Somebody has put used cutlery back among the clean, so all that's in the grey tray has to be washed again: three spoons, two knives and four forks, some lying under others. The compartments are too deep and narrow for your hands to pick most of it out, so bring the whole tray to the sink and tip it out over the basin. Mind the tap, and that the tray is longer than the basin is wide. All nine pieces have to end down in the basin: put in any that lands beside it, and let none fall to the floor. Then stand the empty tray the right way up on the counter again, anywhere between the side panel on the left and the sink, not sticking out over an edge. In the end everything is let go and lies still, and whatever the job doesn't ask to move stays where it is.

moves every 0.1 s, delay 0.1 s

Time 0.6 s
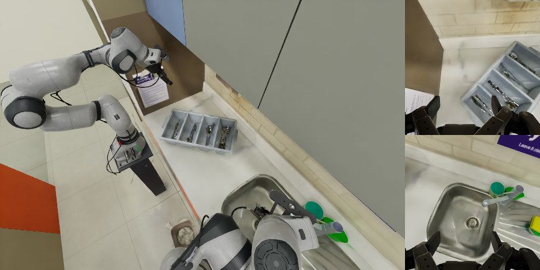C555 R569667278539586532578488438086e450615181 L456659461543586527551502414089e337613365

R472520544496480494500
R471521546495479494500
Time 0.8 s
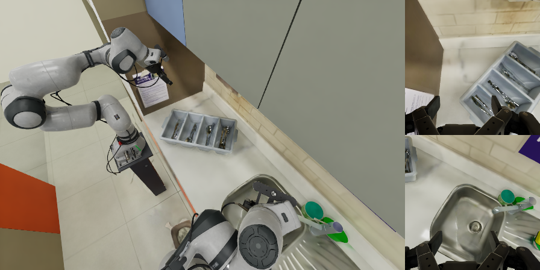C555 R563671286538585535585482451082e454614178 L456659461543586527551502414089e337613365

R470520547495479494500
R471521547495480494495
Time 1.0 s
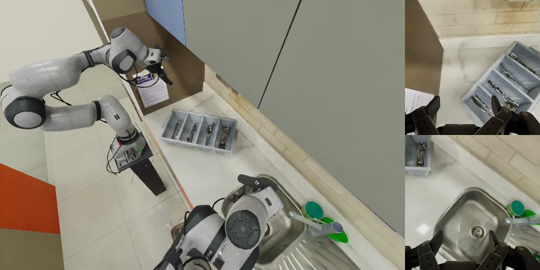C555 R557675296536585538591477466081e460611177 L456659461543586527551502414089e337613365

R470523547495480494495
R470523548496480494494
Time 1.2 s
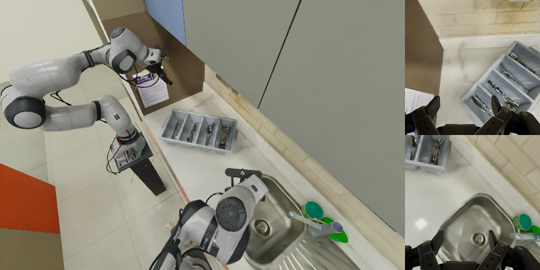C555 R550680306534585540594471482078e467605179 L456659461543586527551502414089e337613365

R470522548496480494500
R470523548495480494495
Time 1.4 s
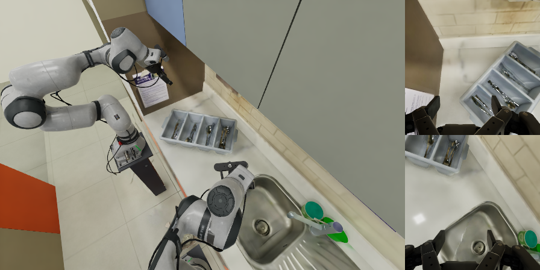C555 R543685316531585542594467497074e474598186 L456659461543586527551502414089e337613365

R470523548495480494500
R471523548495479495495
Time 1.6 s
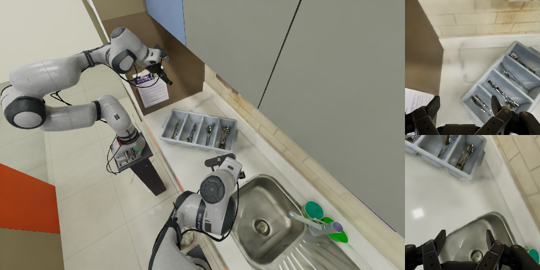C555 R537690325529585543592462513071e480591195 L456659461543586527551502414089e337613365

R472523547495479495500
R472523546495480494495
